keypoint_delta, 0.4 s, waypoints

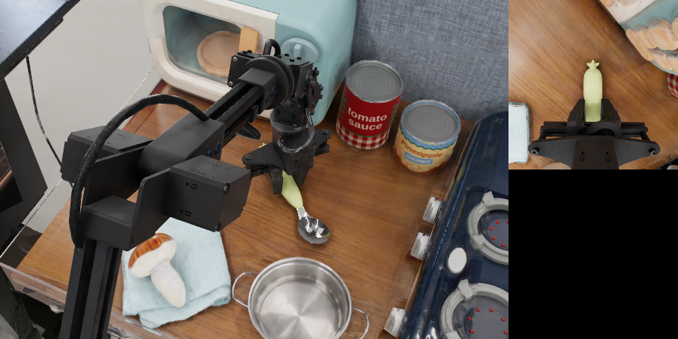R 35 595 444, 1 100 -1, 92 0 40, 22. Camera 613, 0 79 61, 100 0 0

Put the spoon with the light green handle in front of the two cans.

R546481495523499505479499495
